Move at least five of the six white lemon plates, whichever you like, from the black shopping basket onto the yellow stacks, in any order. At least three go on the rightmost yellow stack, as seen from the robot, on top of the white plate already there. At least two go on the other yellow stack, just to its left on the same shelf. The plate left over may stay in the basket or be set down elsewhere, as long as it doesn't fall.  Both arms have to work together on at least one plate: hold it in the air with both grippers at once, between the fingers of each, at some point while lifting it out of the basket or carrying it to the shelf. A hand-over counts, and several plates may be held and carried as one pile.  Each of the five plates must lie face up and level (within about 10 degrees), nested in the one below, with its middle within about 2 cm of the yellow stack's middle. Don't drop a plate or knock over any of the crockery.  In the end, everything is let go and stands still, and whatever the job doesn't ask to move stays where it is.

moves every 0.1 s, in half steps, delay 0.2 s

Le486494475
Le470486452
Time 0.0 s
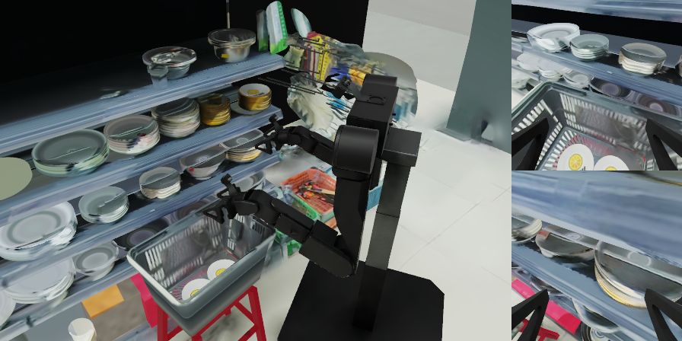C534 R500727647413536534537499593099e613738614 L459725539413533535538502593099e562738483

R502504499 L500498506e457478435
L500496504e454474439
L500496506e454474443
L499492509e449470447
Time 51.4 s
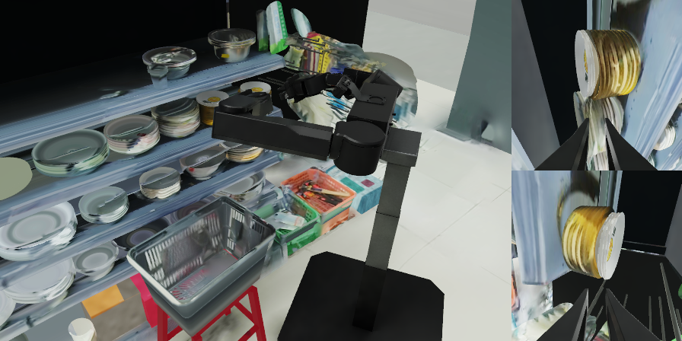C534 R521680669432542560467409527018e618671684 L473677628433536565525593475016e480632528

hold
hold
hold
hold
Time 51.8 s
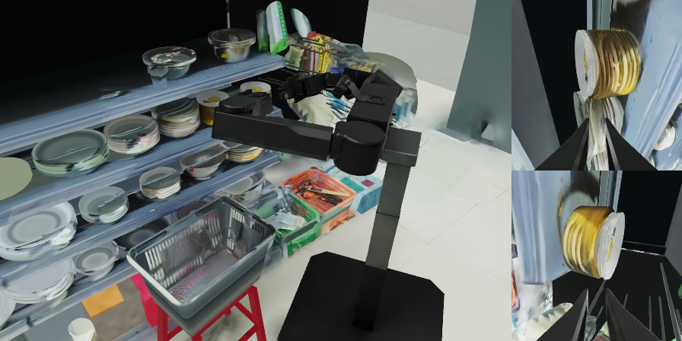C534 R521680669432542560467409527018e618671684 L473677628433536565525593475016e480632528

done
